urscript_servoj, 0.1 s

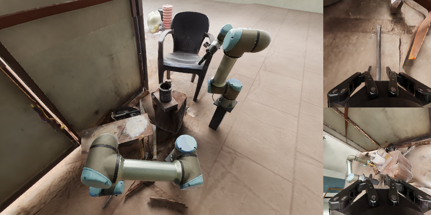R joints 32 -103 116 -50 -57 83, 325 -332 291, 13 86 -50, 43 -50 -75, 48. L joints 134 -20 104 -168 -101 -57, 307 753 -337, 5 -22 -98, -98 -21 0, 52. Camera -130 691 919, 44 -50 -75, -75 -66 0
servoj([0.5504, -1.8063, 2.0333, -0.8754, -0.9875, 1.4546]) # right
rq_move(114) # right
servoj([2.3379, -0.3442, 1.8132, -2.9330, -1.7672, -0.9885]) # left
rq_move(104) # left

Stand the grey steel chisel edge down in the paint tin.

rq_move(113) # right
servoj([2.3325, -0.3105, 1.7987, -2.9516, -1.7679, -0.9936]) # left
rq_move(116) # left
